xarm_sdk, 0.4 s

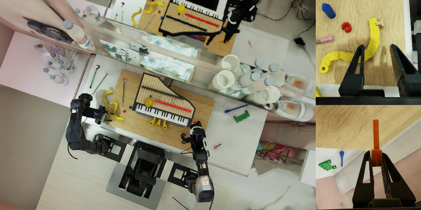R 380 -197 140, 66 -1 -75, 51 74 44, 12. L 227 305 124, 8 -76 -64, -100 -6 -5, 33. Camera 329 46 1296, 6 2 -100, 36 -93 0
right.set_servo_cartesian([379.9, -196.8, 139.8, 149.7, 29.6, 129.6])
right.set_gripper_position(99)
left.set_servo_cartesian([227.5, 304.5, 123.7, -175.8, -49.8, -89.5])
left.set_gripper_position(278)

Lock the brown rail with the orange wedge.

right.set_servo_cartesian([374.7, -186.9, 154.5, 154.9, 42.3, 143.3])
right.set_gripper_position(0)
left.set_servo_cartesian([227.5, 304.7, 123.8, -175.8, -49.8, -89.5])
